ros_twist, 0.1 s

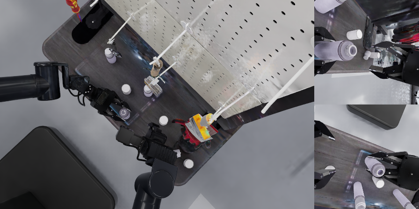R 500 -149 117, 7 36 -93, 92 34 20, 58. L 492 -36 70, 22 -85 -47, -97 -25 0, 32. Camera 485 -192 1401, 9 8 -99, 73 -69 1

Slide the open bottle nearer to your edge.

right_twist: {linear: {x: -0.008, y: 0.072, z: 0.043}, angular: {x: 0.56, y: 0.27, z: -0.36}}
right_gripper: {position: 0.058}
left_twist: {linear: {x: 0.000, y: 0.000, z: 0.000}, angular: {x: 0.00, y: 0.00, z: 0.00}}
left_gripper: {position: 0.000}
